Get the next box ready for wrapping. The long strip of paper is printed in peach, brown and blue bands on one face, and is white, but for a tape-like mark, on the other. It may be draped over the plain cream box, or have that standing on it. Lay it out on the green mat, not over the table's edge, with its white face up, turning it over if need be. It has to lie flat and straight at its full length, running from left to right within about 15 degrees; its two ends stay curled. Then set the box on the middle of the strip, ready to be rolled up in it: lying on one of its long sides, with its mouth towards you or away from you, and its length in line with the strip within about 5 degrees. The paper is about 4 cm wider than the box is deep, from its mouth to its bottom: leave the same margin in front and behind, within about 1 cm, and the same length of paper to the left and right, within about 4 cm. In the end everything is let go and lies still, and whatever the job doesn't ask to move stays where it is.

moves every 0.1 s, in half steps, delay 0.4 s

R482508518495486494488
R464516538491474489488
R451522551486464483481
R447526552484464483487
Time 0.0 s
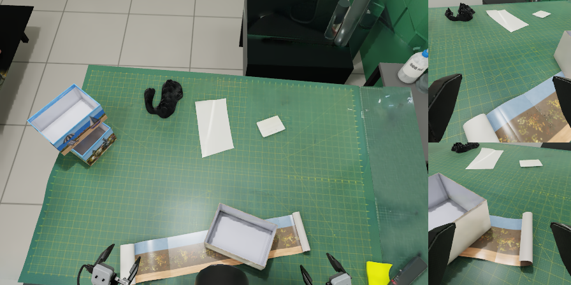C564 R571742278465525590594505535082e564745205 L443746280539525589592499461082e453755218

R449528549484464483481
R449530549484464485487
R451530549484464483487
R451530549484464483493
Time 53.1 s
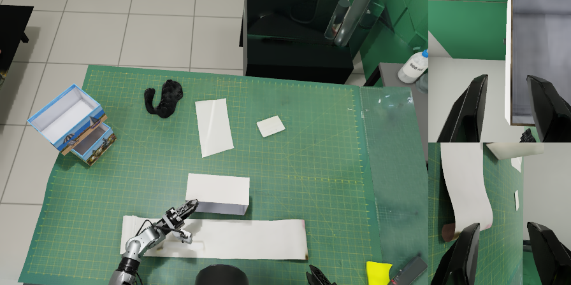C564 R572764271452529583503406534040e584711209 L490756321579498561502600501035e438746252

L513506505
L513506505
L513506505
L511506507
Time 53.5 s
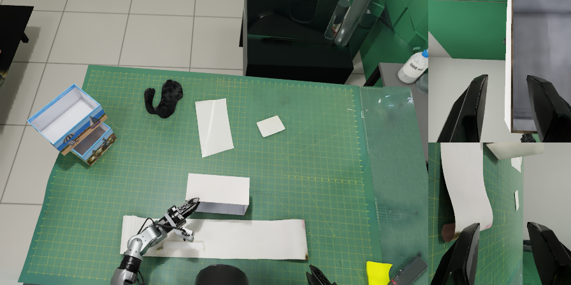C564 R572764271452529583503406534040e584711209 L491756323579498561502600501035e439746253

L511506507
L513506507
L513506505
L508506501500502500465
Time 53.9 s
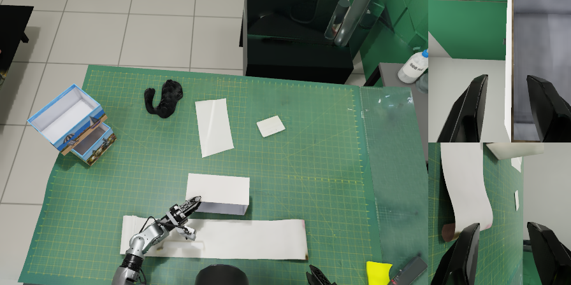C564 R572764271452529583503406534040e584711209 L493756324579498561502600501035e440747254

L506506499500502500465
L504504500500502500479
L506502499
L506502499
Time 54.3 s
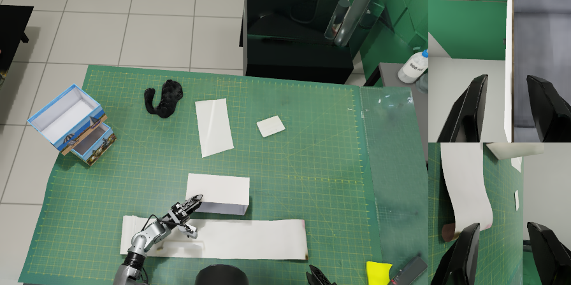C564 R572764271452529583503406534040e584711209 L494756325579498561502600501028e441747255

L504502498
L504502498
hold
hold
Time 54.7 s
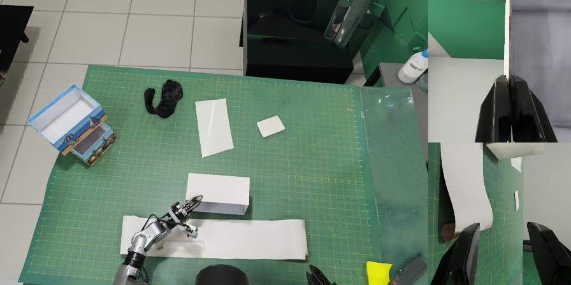C564 R572764271452529583503406534040e584711209 L493757326579498561501600501002e441747256

hold
L502488498
L502476498
L500466498
L494458503
L492464505
L491470495502496496498
L490476483502496496498
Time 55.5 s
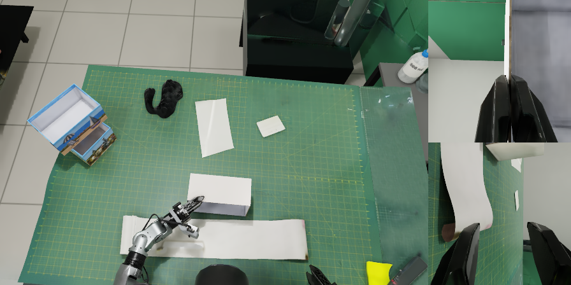C564 R572764271452529583503406534040e584711209 L495756325580500560500600500002e441747256

L491474473504496496498
L493472473506496495498
L492472477506496497498
L492476477504496498498
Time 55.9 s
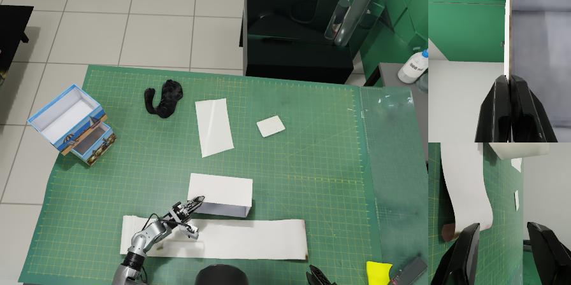C564 R572764271452529583503406534040e584711209 L495753323580501560499600498002e440747254

L491480475
L493484471
L493484471504496498498
L493484471504496498498
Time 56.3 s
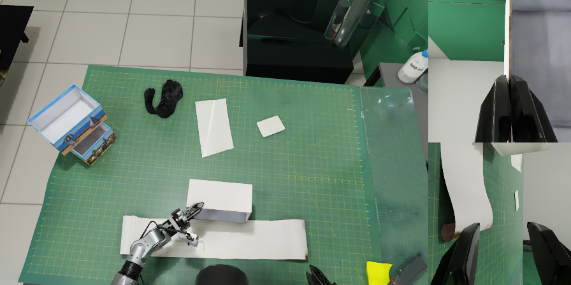C564 R572764271452529583503406534040e584711209 L494751317579501561500600499002e438747248

L493484471506496497498
L494486479506498499498
L494486479506498499498
L493488475
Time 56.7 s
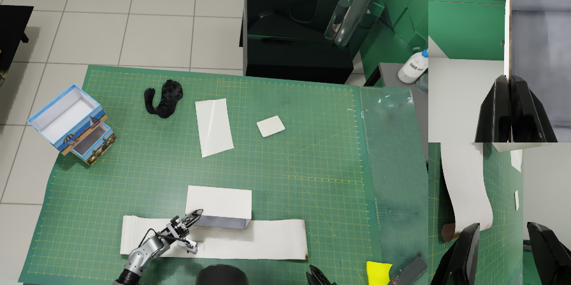C564 R572764271452529583503406534040e584711209 L494751312579501562500600498002e437746244

L493492469
L495490468
L495490470
L495490472504498500498
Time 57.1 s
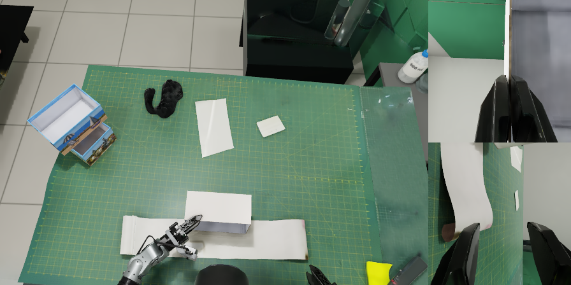C564 R572764271452529583503406534040e584711209 L493751307578500563501600498002e436745238

L496492476e503498470
L498494478e505500471
L498496480
L500500480
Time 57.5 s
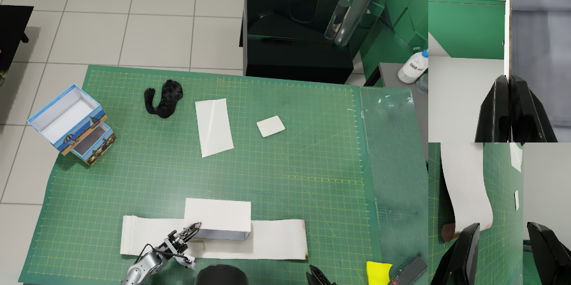C564 R572764271452529583503406534040e584711209 L493751301578500563501600499002e435744232

L498498482504498500498
L498498484
L498498484
L497500486
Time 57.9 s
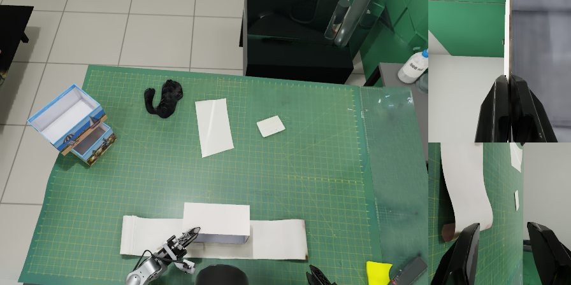C564 R572764271452529583503406534040e584711209 L492751298577500564500600499002e436744228

L497498488
L499500488
L499498488
L499500486
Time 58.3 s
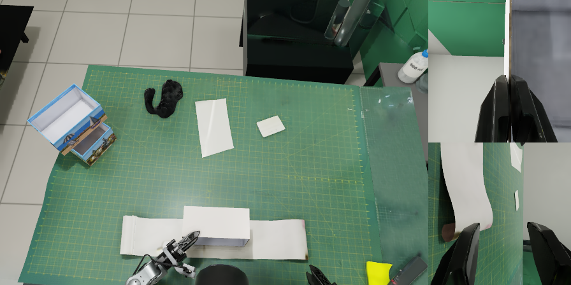C564 R572764271452529583503406534040e584711209 L492751296576500565500600500002e436744226

L499498486
L501498486
L501498486
L499500486
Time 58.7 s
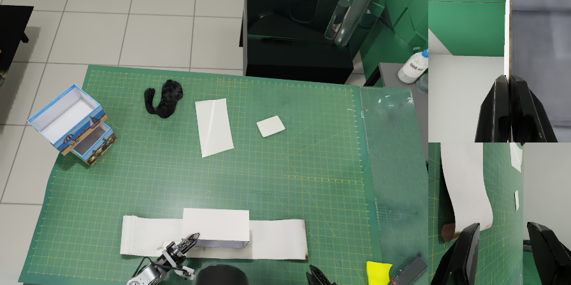C564 R572764271452529583503406534040e584711209 L491752295576500565500600500002e436743224

L499500486
L499500488
L499496492
L499496494
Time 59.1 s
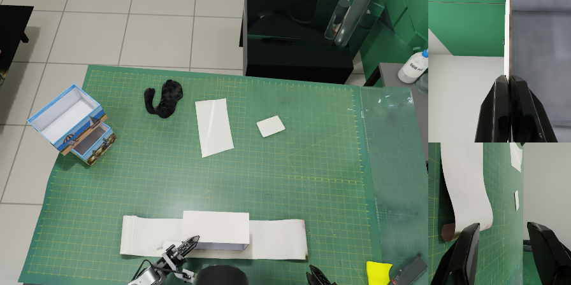C564 R572764271452529583503406534040e584711209 L491752293576500565500600501002e437743222

L500496496
L500498496
L500498496
L502498498
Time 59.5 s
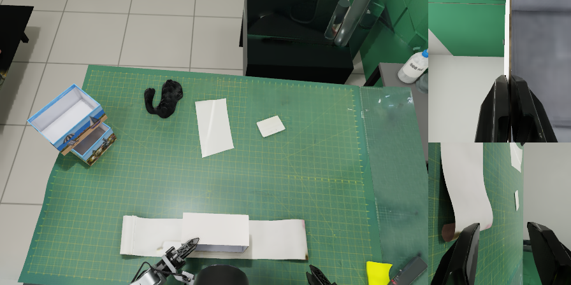C564 R572764271452529583503406534040e584711209 L491753292576499565500600501002e437742221

hold
hold
hold
hold
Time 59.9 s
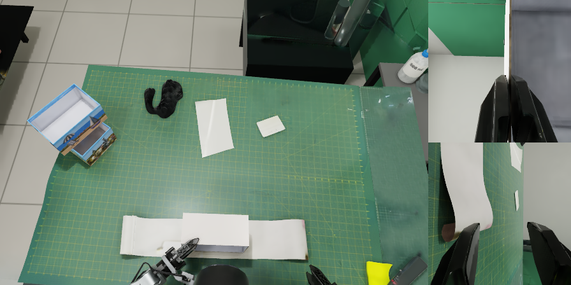C564 R572764271452529583503406534040e584711209 L491752291576499565501600501002e437742221

L498504498500498500498
L498506498
L496508498
L496510498500498498498
L496514500
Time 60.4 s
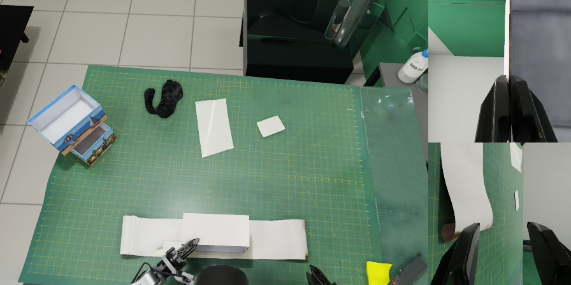C564 R572764271452529583503406534040e584711209 L491752291576499564501600501002e437742221

L498514498
L500514500
L500514500
L500514500
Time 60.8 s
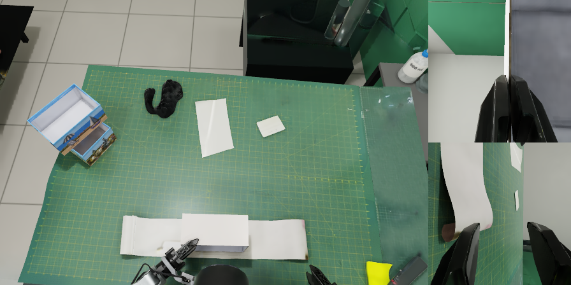C564 R572764271452529583503406534040e584711209 L491753291575498566501600502002e437742220

L498510500
L500506500
hold
hold
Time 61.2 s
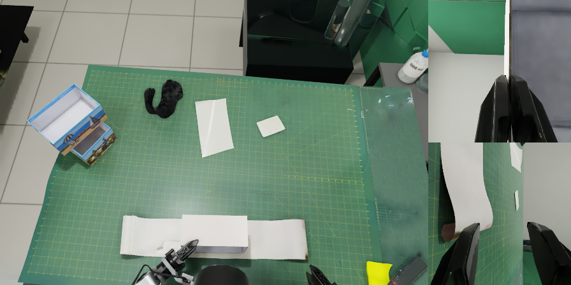C564 R572764271452529583503406534040e584711209 L491756291575498566501600501002e438743220

hold
hold
L498502502498500500527
L500502500498500502527
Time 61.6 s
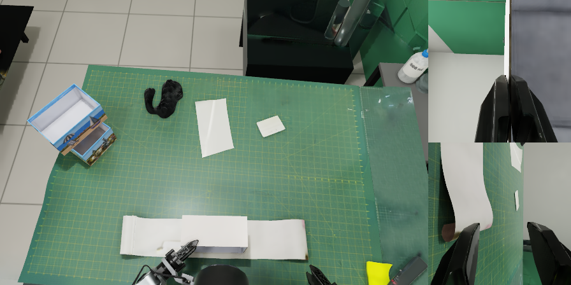C564 R572764271452529583503406534040e584711209 L491756291575498566501600501002e438743220

L498504500498500502520
hold
hold
hold
hold
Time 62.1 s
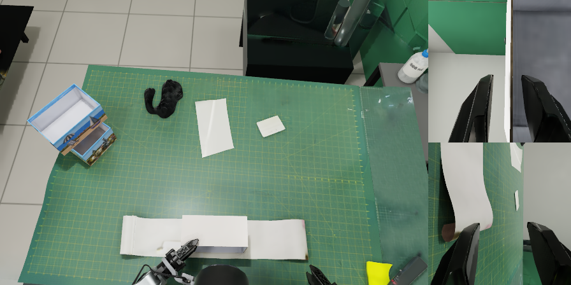C564 R572764271452529583503406534040e584711209 L491756291575498566501600502026e438743220

L491500491
L484500481
L480496476
L480492476
L480490476
L486492485
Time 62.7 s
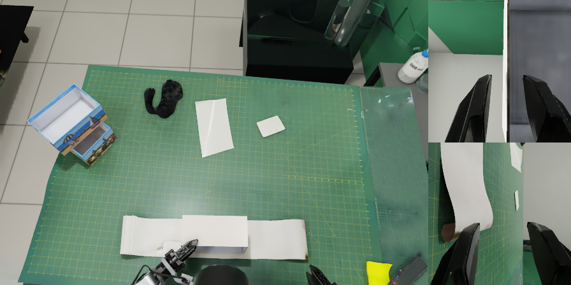C564 R572764271452529583503406534040e584711209 L489757290575500566500600500028e437742219

L483492490
L479492490
L469494487
L467492489
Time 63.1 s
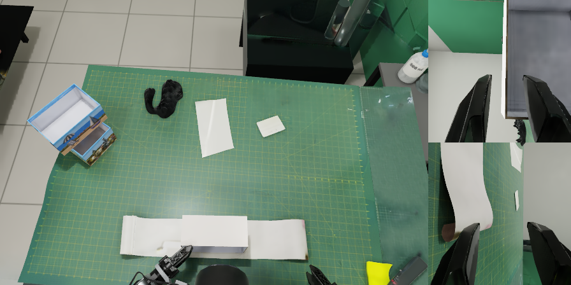C564 R572764271452529583503406534040e584711209 L485756286575499566501600500028e436737215

L467492491
L473494495
L474490497
L472486497
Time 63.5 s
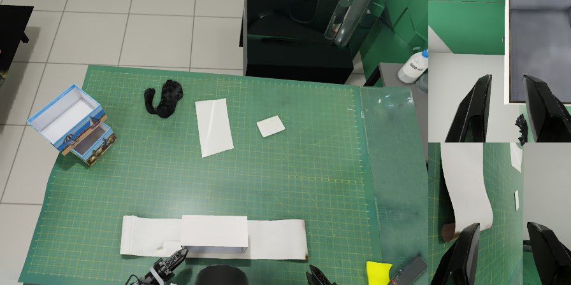C564 R572764271452529583503406534040e584711209 L482755284576499565500600501028e435734214

L468484497
L468484499
L470486499
L472486499
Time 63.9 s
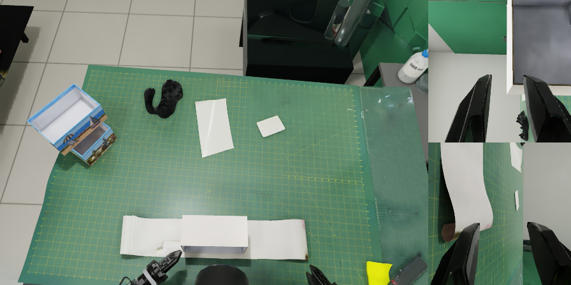C564 R572764271452529583503406534040e584711209 L477754282576499565500600501028e434730213

L476488500
L476484502
L474480501
L470476501
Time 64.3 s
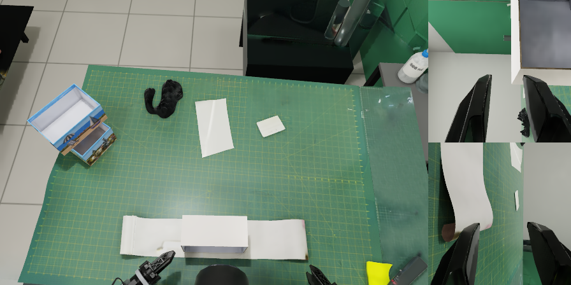C564 R572764271452529583503406534040e584711209 L472752282576499565501600501028e433727214

L470472501
L470472503
L470472503
L478480504
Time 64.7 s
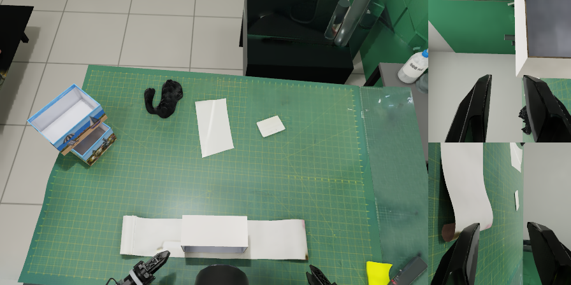C564 R572764271452529583503406534040e584711209 L469749282576499565501600501028e432724214

L486488503
L494494503
L494498501
L494498501
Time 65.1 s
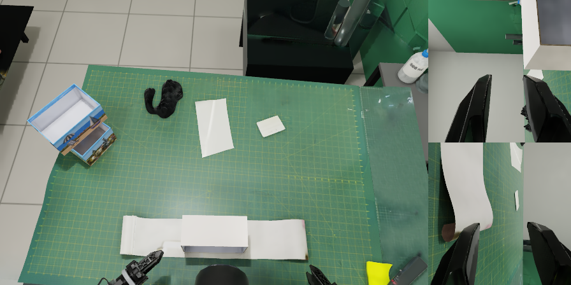C564 R572764271452529583503406534040e584711209 L465745282576499565501600501028e431721214

L496498500
L496500502
hold
hold
hold
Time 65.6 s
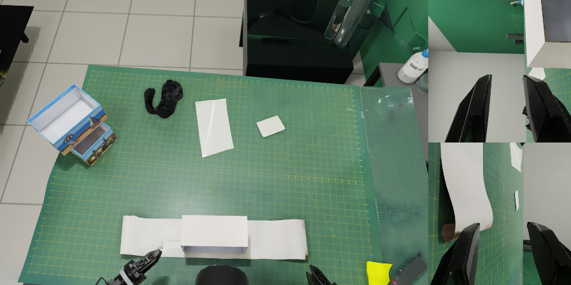C564 R572764271452529583503406534040e584711209 L464744282576499565501600501028e431720214

hold
hold
hold
hold
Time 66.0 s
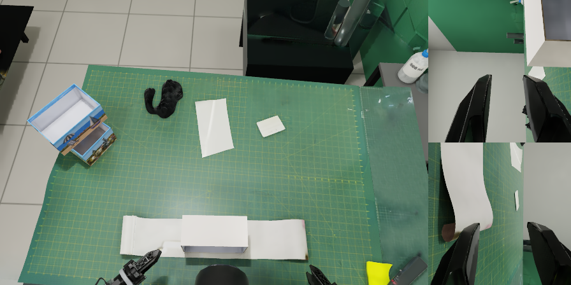C564 R572764271452529583503406534040e584711209 L464744282576499565501600501028e431720214

hold
hold
hold
hold
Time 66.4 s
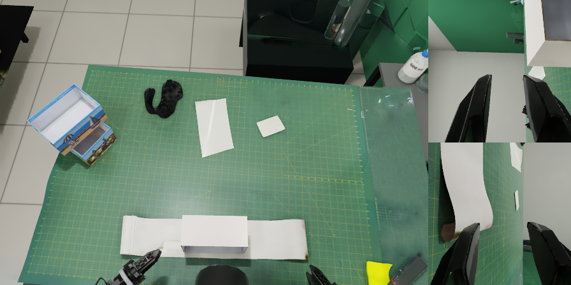C564 R572764271452529583503406534040e584711209 L464744282576498565501600501028e431720214

hold
hold
hold
hold
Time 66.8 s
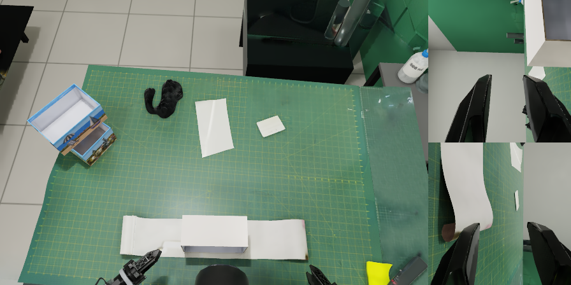C564 R572764271452529583503406534040e584711209 L464744282576498565501600501028e431720214

done
